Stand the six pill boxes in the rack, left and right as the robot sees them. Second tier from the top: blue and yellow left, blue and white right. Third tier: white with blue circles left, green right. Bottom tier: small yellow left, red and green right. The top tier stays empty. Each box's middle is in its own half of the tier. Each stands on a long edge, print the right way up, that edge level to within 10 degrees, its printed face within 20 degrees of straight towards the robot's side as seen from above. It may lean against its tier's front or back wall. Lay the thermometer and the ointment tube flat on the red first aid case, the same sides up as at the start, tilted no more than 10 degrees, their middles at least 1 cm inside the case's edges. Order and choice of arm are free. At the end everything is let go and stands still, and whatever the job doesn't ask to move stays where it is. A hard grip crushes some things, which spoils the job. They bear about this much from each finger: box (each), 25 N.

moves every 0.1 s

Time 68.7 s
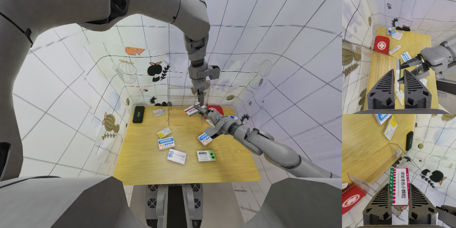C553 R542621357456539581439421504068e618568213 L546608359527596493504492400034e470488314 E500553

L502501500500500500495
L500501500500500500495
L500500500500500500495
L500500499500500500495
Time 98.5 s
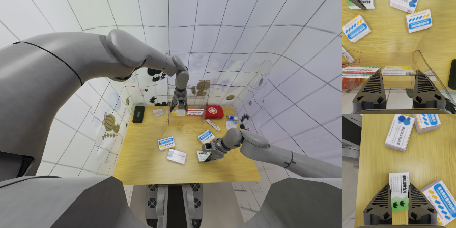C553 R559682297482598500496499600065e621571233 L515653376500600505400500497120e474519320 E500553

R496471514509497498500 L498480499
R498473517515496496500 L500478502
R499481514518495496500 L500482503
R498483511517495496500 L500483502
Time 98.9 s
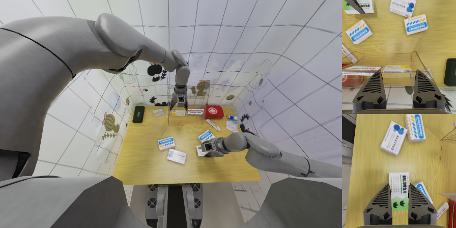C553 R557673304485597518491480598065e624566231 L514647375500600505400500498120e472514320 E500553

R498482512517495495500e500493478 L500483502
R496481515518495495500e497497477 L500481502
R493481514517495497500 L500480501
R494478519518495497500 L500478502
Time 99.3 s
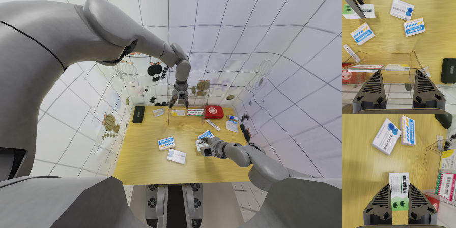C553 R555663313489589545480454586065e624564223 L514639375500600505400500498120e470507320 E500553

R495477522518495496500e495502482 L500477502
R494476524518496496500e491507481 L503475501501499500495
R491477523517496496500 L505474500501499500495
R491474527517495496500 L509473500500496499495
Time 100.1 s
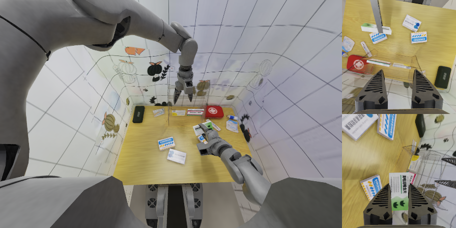C553 R551645332490562578465425556065e620567215 L520622373503600501402503481106e468499318 E500553

R494482520510497498500 L508484501496481496495
R494482520510497498500 L509484501496480496495
R494482520509497498500 L508484500496480497495e502490496
R494483520509498498500 L509484500495481497495e504490495
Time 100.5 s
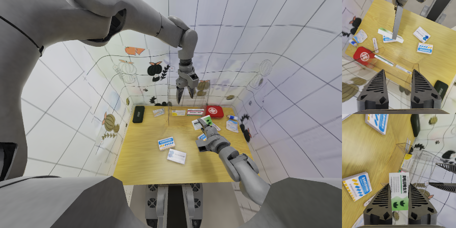C553 R548638341489551585461419543065e618570215 L525615372510599494413506452096e467496318 E500553

R494482520509498498500e492510499 L510483501496481497495
R494483519509498498500 L510485501496480497495
R494481520509498498500 L510485500496481496495
R494483519508498498500 L510485499495481496495
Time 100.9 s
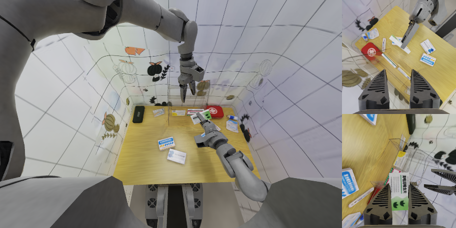C553 R547632347488542590458416534065e615573215 L529610372516598492427506432089e466493317 E500553

R494483518508497498500 L511485500495480496495
R494483518508497498500 L512486500495480497495e502489495
R495483518508498498500 L512486500496481497495e502488494
R494483518508498498500 L512485500496481497495
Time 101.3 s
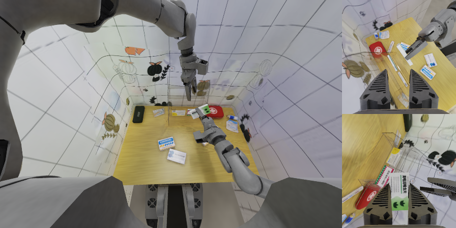C553 R545626355486532594454414522065e614576218 L535604371525596490451504413079e466489316 E500553

R494484518508498499500 L513486499496481496495
R494484517507498499500 L512487500496481496495
R494485516507498498500 L512487499495481497495
R494484516507498498500 L512487499495480497495
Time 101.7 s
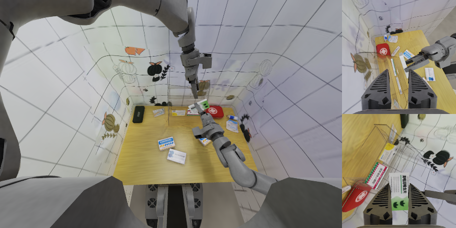C553 R543621360484524596452413514065e612579220 L540599370533594491473500404071e464486315 E500553

R495485516507498498500 L513488499495480497495
R494484516507498498500 L512488498495481497495
R494485516506498499500 L512489498495481497495
R496490510504499499500 L505494499497489499495
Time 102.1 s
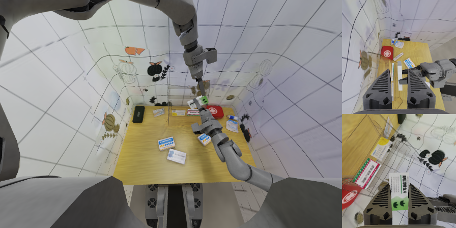C553 R541615367482516597450413506065e610581223 L546594369540591494501493400061e463484314 E500553

R498496504 L498499500499496500495
R498498501 L499499500500499500495
R499498501 L499499500500499500495
R499498500 L499499500500499500495
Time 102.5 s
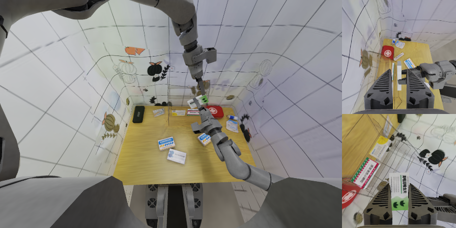C553 R541615367482516597450413505065e610582223 L546594369541591495503493400052e462483314 E500553

R499498500 L499499499500500501495
R499498500 L500499499500500500495
L500500499500500500495
L500500500500500500495
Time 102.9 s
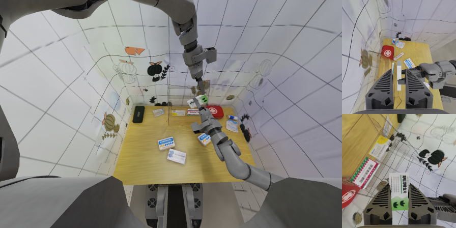C553 R541615367482516597450414505065e610582223 L546594369540591495503493400044e462483314 E500553

L500500500500500500495
hold
hold
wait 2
L503505499
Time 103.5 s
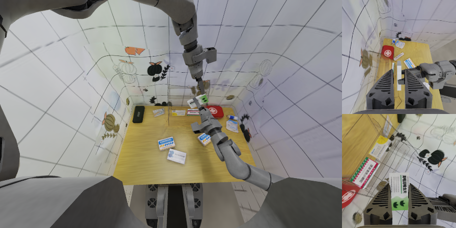C553 R541615367482515597450414505065e610582223 L546594369540591495503493400039e462483314 E500553

L506510498
L508513498
L509513498
L509513498
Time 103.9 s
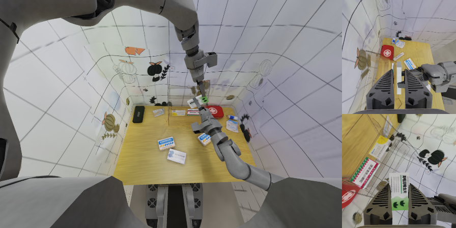C553 R541615367482515597450414505065e610582223 L548599369540592495504493400039e465486315 E500553

L508513498
L506507499499500499495
L504502500499500499495
L502500499500500500495
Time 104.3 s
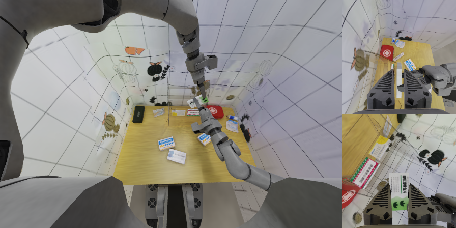C553 R541615367482515597450414505065e610582223 L550601369540591494504492400034e466488315 E500553

L502500499500501500495
L501500499500501500495
L500500500500500500495
L500500500500500500495
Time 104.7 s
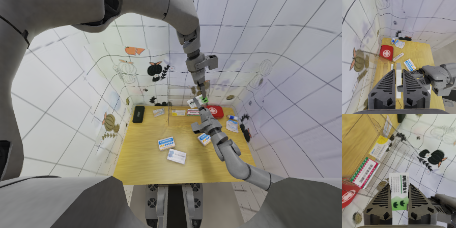C553 R541615367482515597450414505065e610582223 L550601368540591494504492400024e466488315 E500553

L500500500500500500495
L500500500500500500495
L500500500500500500495
L500500500500500500495
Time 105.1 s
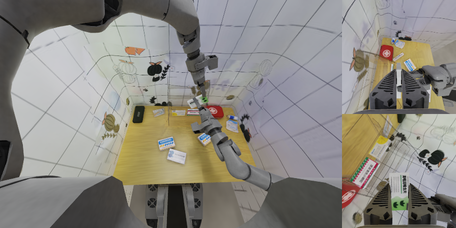C553 R541615367482515597450414505065e610582223 L550601368540591494504492400016e467488315 E500553

L500500500500500500495
L500500500500500500495
L500500500500500500495
L500499500500500500495
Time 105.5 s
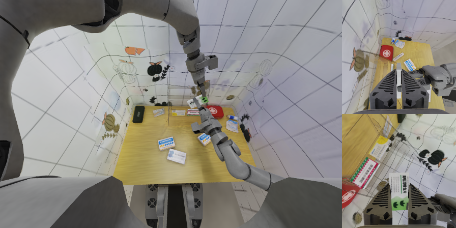C553 R541615367482516597450414505065e610582223 L550601369540591494504492400015e467489315 E500553

R500499500500500500540 L500499500500500500508
R500499500500500500540
R500499500500500500525
R500500500500500500507
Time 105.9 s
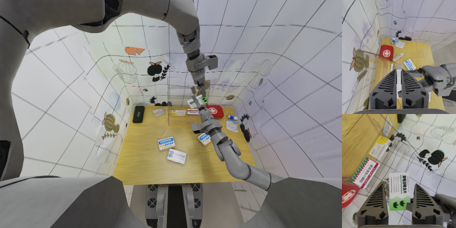C553 R541615367482516597450414505106e610582223 L550601369540591494504492400015e467488315 E500553

hold
hold
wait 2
R502493491 L499493510506500500500
R503486483 L499486521512500500500
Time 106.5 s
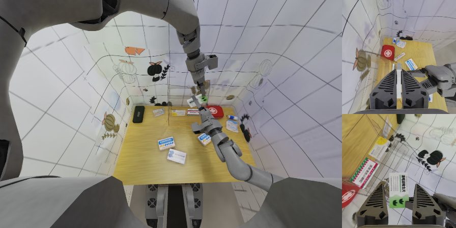C553 R541613365482515597450414504107e611580222 L550600371540592499504497400015e466487315 E500553

R506485480 L499482524513501500500
R506487480 L499483522512501500500
R506489483 L499485520510500500500
R506490485 L499486517509500500500
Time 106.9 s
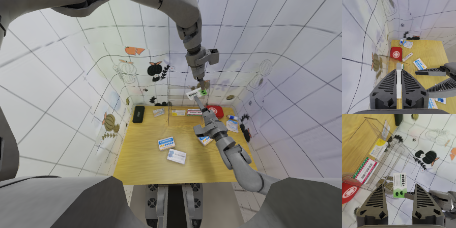C553 R542607358482515597450414504107e615575219 L549595379540591513503512401015e463483313 E500553

R504495491 L500491511506500500500
R503499496 L501496504
R503500499 L501498501
R502499500 L501498501
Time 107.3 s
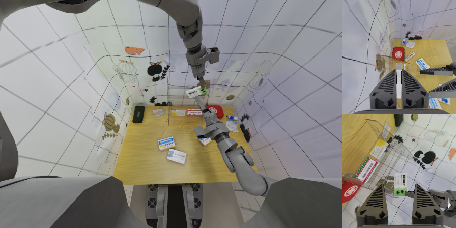C553 R542607357482516597450414505107e616573218 L549593381540591515503515401015e462481313 E500553

R502499500 L501498501
R502499500 L500498501
R502499500
hold
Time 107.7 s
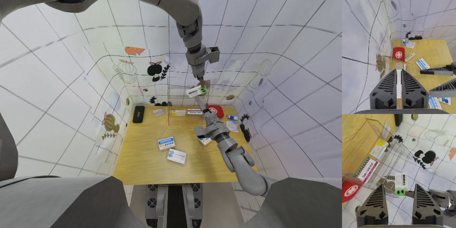C553 R543607357482516597450414505107e616573218 L549593381540590516503516401015e462481313 E500553

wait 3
R503503500499501501500e501499500
R509512501495503504500e499501499
R516527502489507507500e495505498
R520540499484510509500e491509496
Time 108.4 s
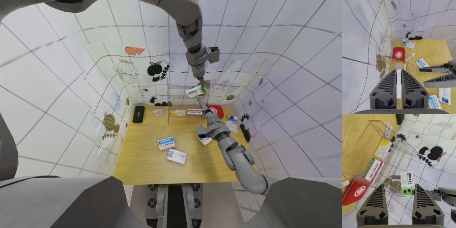C553 R548614357488525596456412517107e615575218 L549593381540590516503516401015e462481313 E500553

R522552493480513513500e489511496
R519562484476514516500e486513495
R511568475473515517500e484514495
R499570463471514519500e482515494
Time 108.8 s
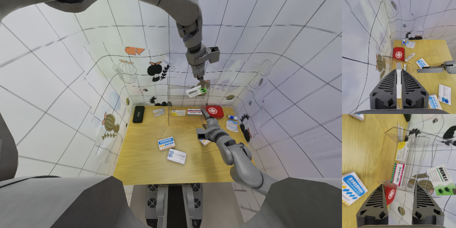C553 R555641349497556583483418555107e610579216 L549593381540590516503516401015e462481313 E500553

R485566454470513521500e481515494
R471559445469511522500e481514494
R457550438469509523500e481513494
R448536436471507523500e481511494
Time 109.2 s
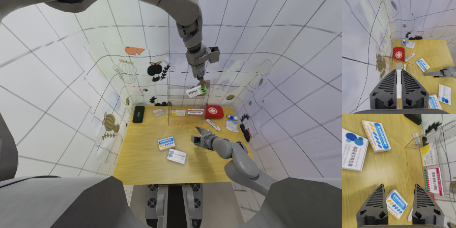C553 R545663329488582555512446583107e603585214 L549593381540590516503516401015e462481313 E500553

R442521436473505523500e482510494
R441509440476503522500e483508494
R445499446479501519500e485507495
R453493455483500516500e487507497
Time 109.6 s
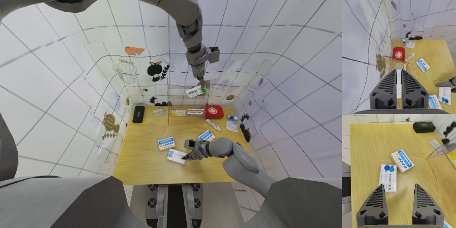C553 R520668302460589523528488595107e596588212 L549593381540590516503516401015e462481313 E500553

R464490468487500512500e490505498
R478493480492500507500e493503499
R489496494497500504500e497501500
R495498499
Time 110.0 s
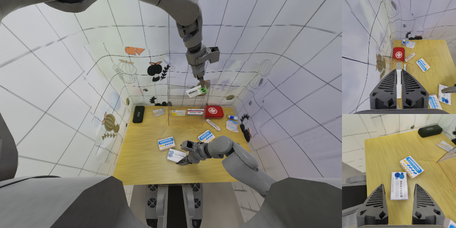C553 R513666296453587515529500596107e594589212 L549593381540590516503516401015e462481313 E500553

R497499499
R497499499
R497499499
R498499499
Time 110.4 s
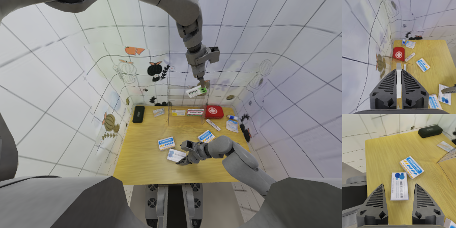C553 R512666295452587514528500596107e593589212 L549593381540590516503516401015e462481313 E500553

hold
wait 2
R499506500500500500495 L501505500
R499512500500500500495 L501509501
R499515499500500500495 L500512500
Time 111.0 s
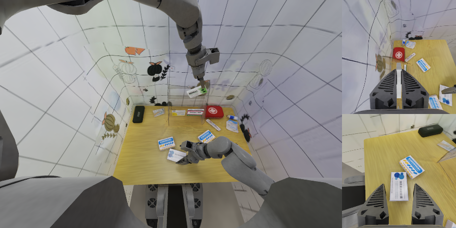C553 R512668296452587515528500596102e593590212 L550594381540590516503516401015e462482313 E500553

R499515499500500500495 L499513501
R498514499500500500495 L499513501
R498514498 L499514501
R498515497 L499516500
